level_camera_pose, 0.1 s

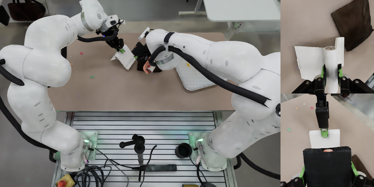R -15 820 638, -66 64 38, 50 0 87, 83. L -128 871 692, 41 88 -23, 76 -48 -44, 26. Camera 971, -1 91 42, 100 1 0
R496705409434564538550500587083 L468718423541588477576452456026

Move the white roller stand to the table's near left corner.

R496705409434564538550500587043 L462713419541588476576453456000
